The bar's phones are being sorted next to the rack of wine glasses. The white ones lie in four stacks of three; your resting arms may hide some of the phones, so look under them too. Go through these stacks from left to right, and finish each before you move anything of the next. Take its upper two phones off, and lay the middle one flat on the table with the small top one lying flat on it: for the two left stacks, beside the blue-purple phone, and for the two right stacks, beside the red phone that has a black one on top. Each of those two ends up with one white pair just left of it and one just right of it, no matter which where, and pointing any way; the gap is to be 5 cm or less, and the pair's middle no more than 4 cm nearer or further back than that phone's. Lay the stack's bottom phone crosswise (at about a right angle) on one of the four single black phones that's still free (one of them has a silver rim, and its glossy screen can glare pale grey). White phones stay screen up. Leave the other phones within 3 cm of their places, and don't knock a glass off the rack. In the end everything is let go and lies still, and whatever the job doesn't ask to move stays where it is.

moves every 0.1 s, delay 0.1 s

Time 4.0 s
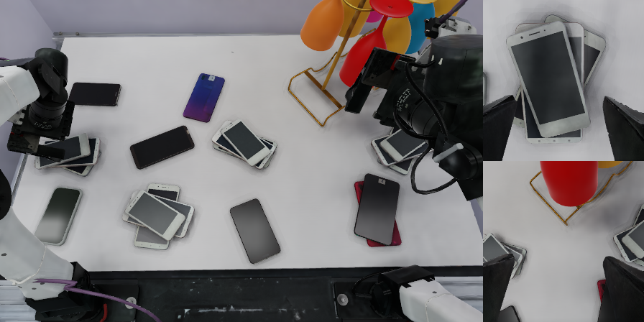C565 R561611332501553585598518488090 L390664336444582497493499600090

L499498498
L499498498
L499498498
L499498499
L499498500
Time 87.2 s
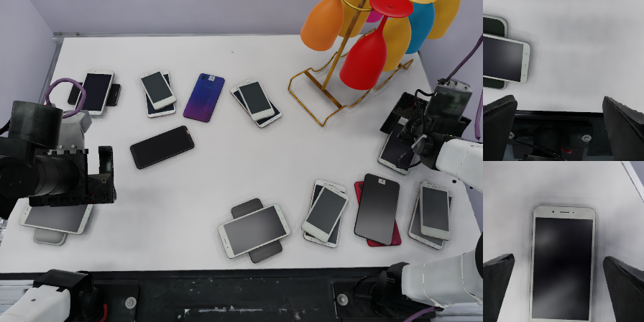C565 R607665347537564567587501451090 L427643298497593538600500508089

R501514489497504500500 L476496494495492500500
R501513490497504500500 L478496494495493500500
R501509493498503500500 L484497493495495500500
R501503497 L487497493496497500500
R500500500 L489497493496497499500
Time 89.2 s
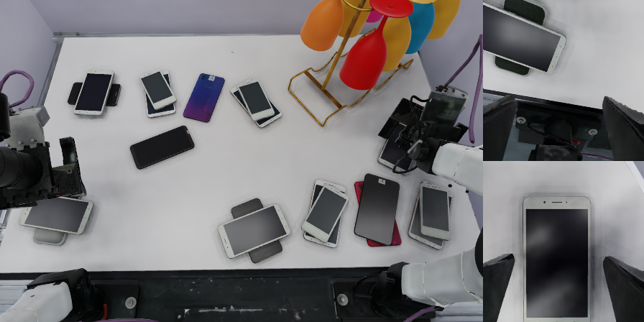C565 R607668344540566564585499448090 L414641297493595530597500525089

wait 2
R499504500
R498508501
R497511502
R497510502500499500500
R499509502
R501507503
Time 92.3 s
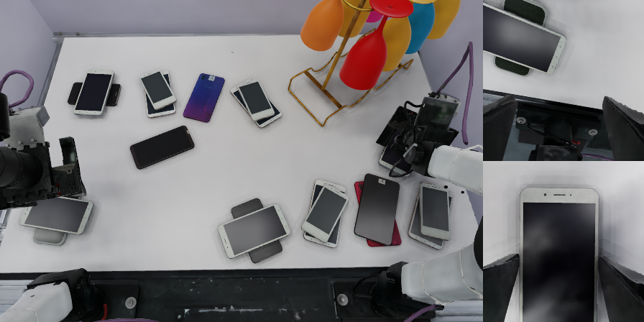C565 R605671342538569561586498449078 L414641297493595530597500525089

R457434500505492499490
R454452496504493500490
R459471492501495500490
R462482491500496500490
R462482493502497499490
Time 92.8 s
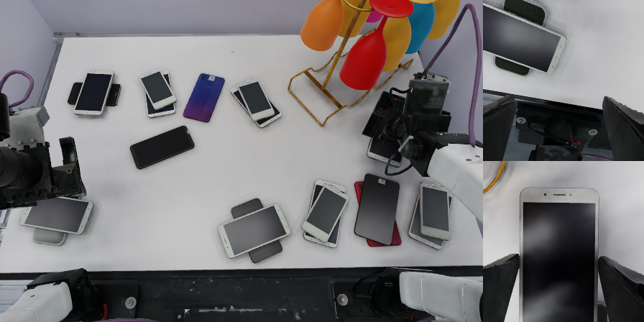C565 R588656341529569567592499462078 L414641297493595530597500525089

R461479495505497499490
R461480495505497499490
R462482495505497500490
R463484495505498500490
R463484496505498500490
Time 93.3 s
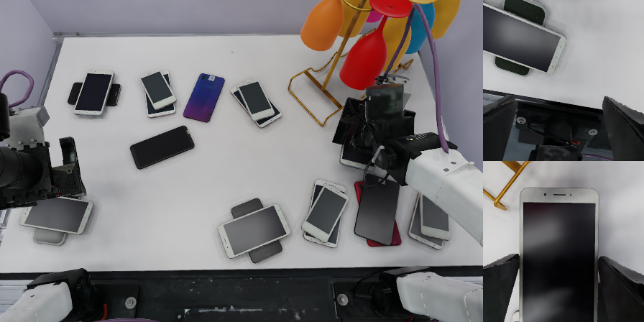C565 R570655337520569569596498474078 L414641297493595530597500525089

R462483497505498500490
R462483499505498500490
R461482502506498500490
R460481505506498500490
R459481507506498501490
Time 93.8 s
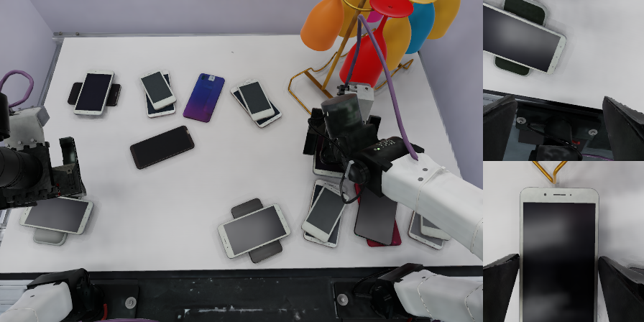C565 R550656333512570571599497486078 L414641297493595530597500525089

R459480508506497501490
R458480509506497501490
R458481509506497501490
R457481509506497501490
R457481509505497501490
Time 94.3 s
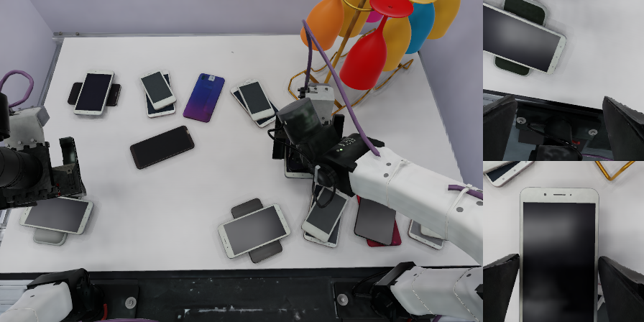C565 R533656332503570572600498498078 L414641297493595530597500525089

R457481509505497501490
R456481510505497501490
R456482510505497501490
R456482510505497501490
R455482510505497502490
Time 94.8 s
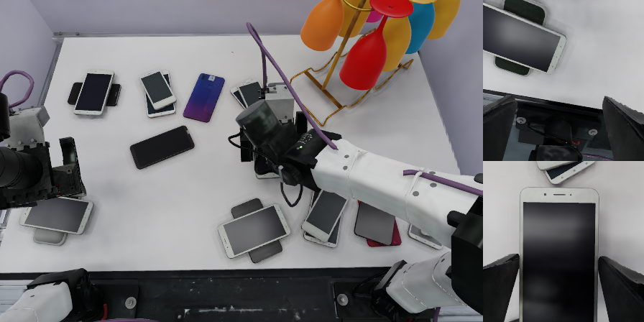C565 R514656332496570571600497509078 L414641297493595530597500525089

R455481510506496502490
R455481511505496502490
R455481511505496502490
R454481512505495501490
R454482512505495501490
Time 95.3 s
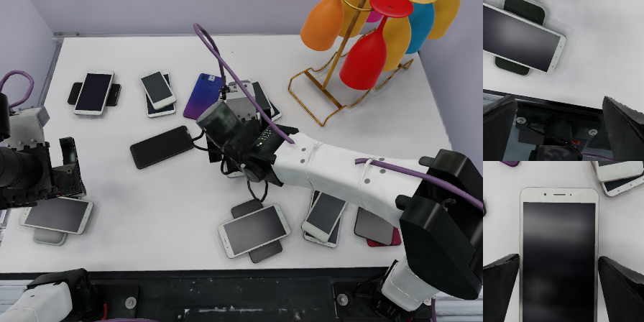C565 R496656334488569571598499518078 L414641297493595530597500525089

R454482511504494501490
R454482511504493501490
R454482511504493500490
R452482510504492500490
R451483509503491500490
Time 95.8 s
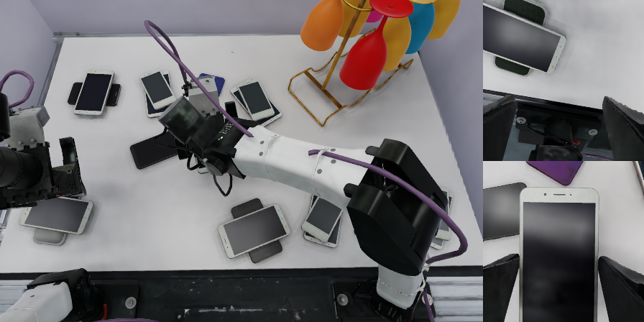C565 R478656337482568571597499526078 L414641297493595530597500525089

R452484508502490500490
R453486508502490500490
R453488509502490501490
R455495508502490501490
R456501507501490500490
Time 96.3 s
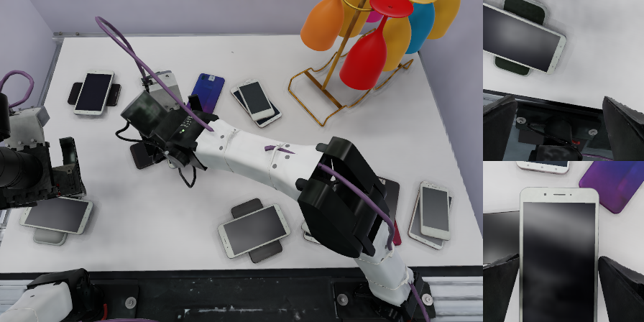C565 R462657340475567570594499535078 L414641297493595530597500525089

R470498505501493500490
R478502503501494500490
R487503502502496501490
R486500504503496502490
R486501505504497504490
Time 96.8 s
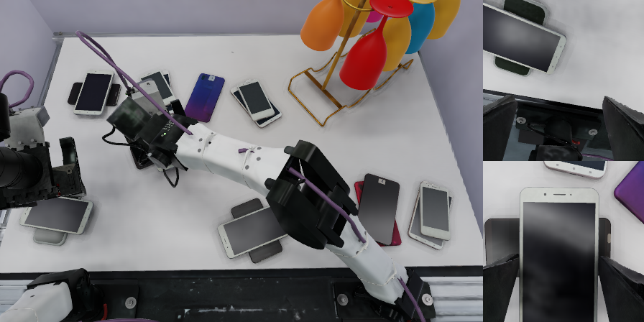C565 R454665341472570566591497541078 L414641297493595530597500525089

R487500505504498504490
R488498504504498504490
R491496503503498504490
R494499501503498502490
R495501501502499502490
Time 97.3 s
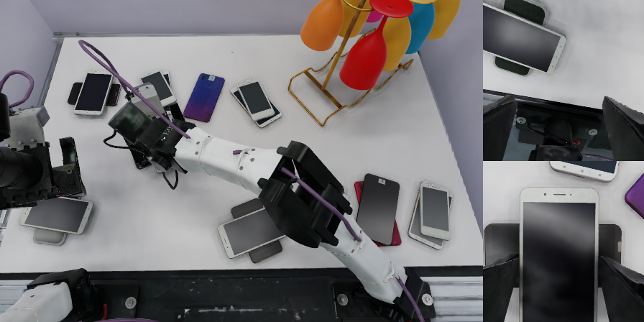C565 R452669341470568567591498542078 L414641297493595530597500525089

R495501501502499502490
R494499501502499502490
R495500501502499502490
R495500501502499502490
R496500501
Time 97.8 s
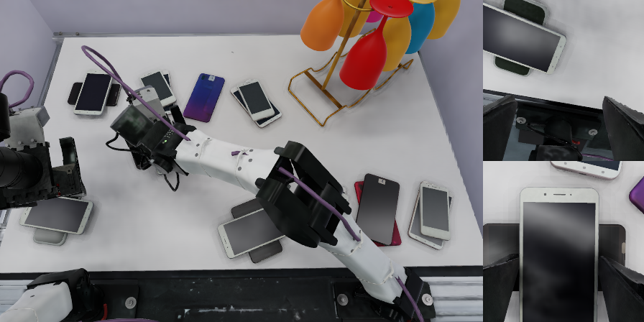C565 R451671342470568567591499543078 L414641297493595530597500525089

R497500500
R497499500
R498500499
R498499499
R498500499
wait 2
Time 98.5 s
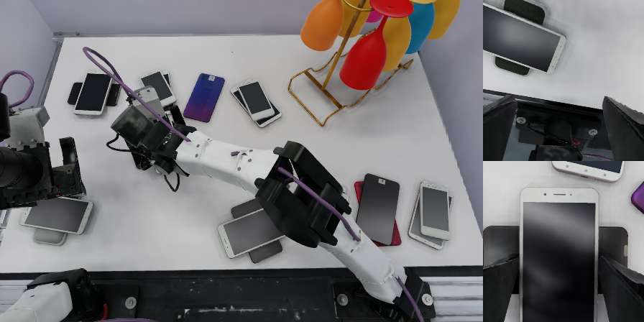C565 R451671342469567568590499543078 L414641297493595530597500525089

hold
hold
hold
hold
R501496501500500500514
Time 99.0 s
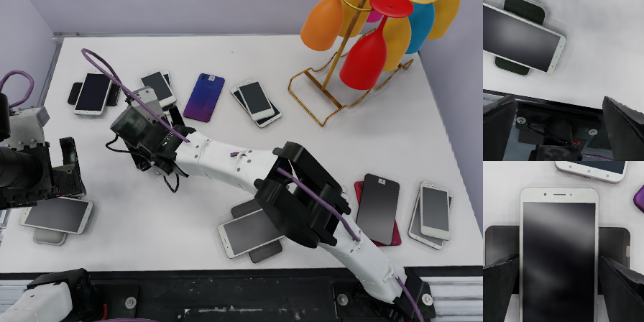C565 R450671342468566568590499543078 L414641297493595530597500525089

R502492501500500500513
R502480501500500500512
R502468501
R501458501
R500446502
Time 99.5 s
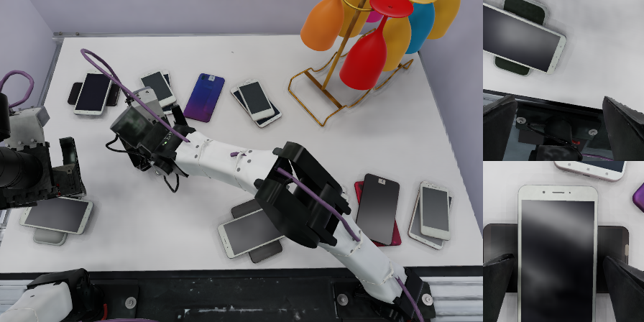C565 R451671341469567567590498544090 L414641297493595530597500525089

R511432494
R526424483
R526434483
R530435480
R530444479
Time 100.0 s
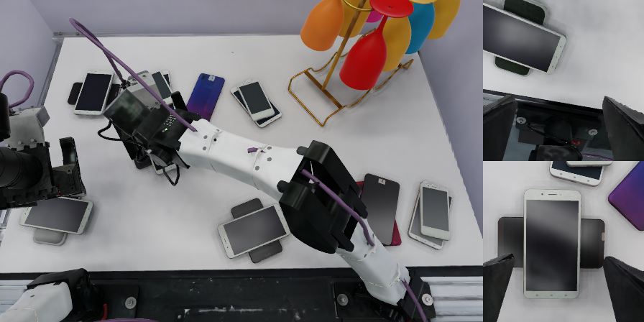C565 R454651339467566568590499544090 L414641297493595530597500525089

R534462476
R531466478
R521471486
R515477492
R510482496
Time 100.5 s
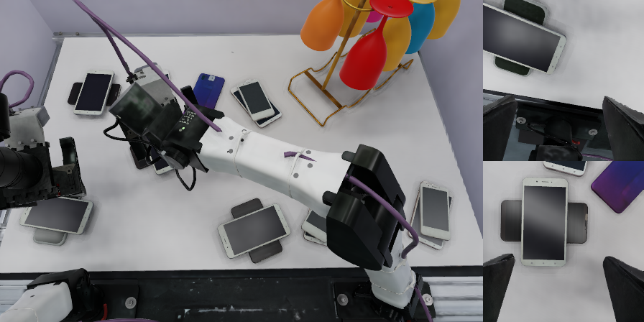C565 R462643333467566567589499545090 L414641297493595530597500525089

R510487496
R509486496
R509486496
R508485497
R506486499
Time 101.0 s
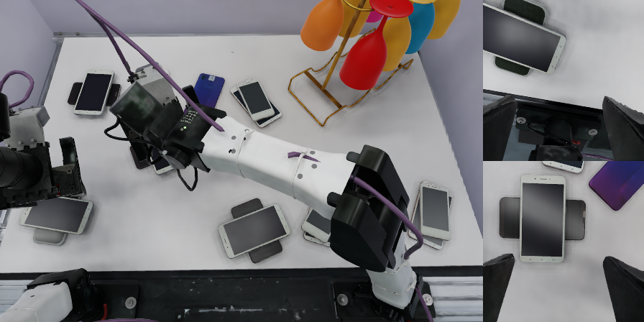C565 R463643332468567567589498545090 L414641297493595530597500525089

R503492500
hold
R500505500
R500506501
R500505501
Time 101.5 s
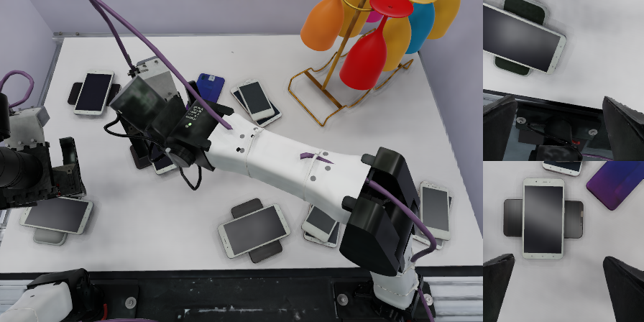C565 R464638331467566568590500544090 L414641297493595530597500525089

R499505501
R499505501
R499504501
R500504502
R499504501
R499504501
R499504501
R500504501
R500504501
R499504501
R499503501
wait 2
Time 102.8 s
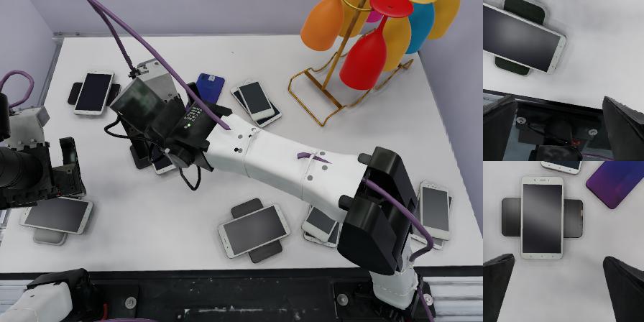C565 R464640332468567567590499544090 L414641297493595530597500525089

R499497500
R499497500
R500497500
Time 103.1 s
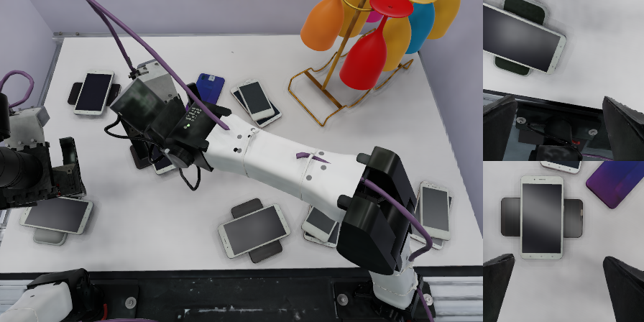C565 R464640332468567567590499544090 L414641297493595530597500525089

done
